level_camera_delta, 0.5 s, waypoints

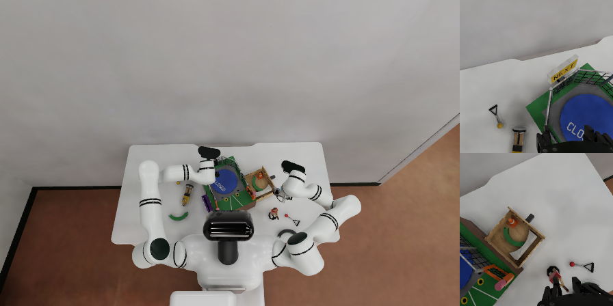R 211 1189 416, 0 98 18, 93 7 -37, 24. L -128 1213 545, -6 93 37, 98 13 -17, 58. Camera 1441, -2 88 48, 100 2 0

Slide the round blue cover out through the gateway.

R500499499500499500499 L536543547511456491501
